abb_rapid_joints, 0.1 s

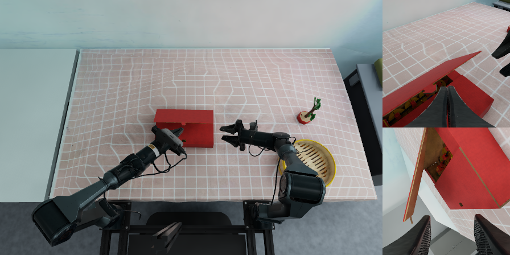R joints -11 95 -40 81 65 -20, 310 -155 130, 30 84 -45, -55 -23 -80, 40. L joints -43 75 -38 4 -13 -4, 294 25 205, 67 -64 -38, -69 -73 0, 0. Camera 6 -21 1016, 35 0 -94, 0 -100 0
T_ROB_R: MoveAbsJ [-10.8,94.6,-40.5,81.2,64.5,-20.0], vmax, fine, tool0;
T_ROB_R: g_MoveTo 40.3;
T_ROB_L: MoveAbsJ [-43.4,75.3,-37.7,3.8,-13.1,-4.1], vmax, fine, tool0;
T_ROB_L: g_MoveTo 0.0;

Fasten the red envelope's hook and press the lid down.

T_ROB_L: MoveAbsJ [-41.4,80.5,-42.2,4.4,-13.3,-4.9], vmax, fine, tool0;
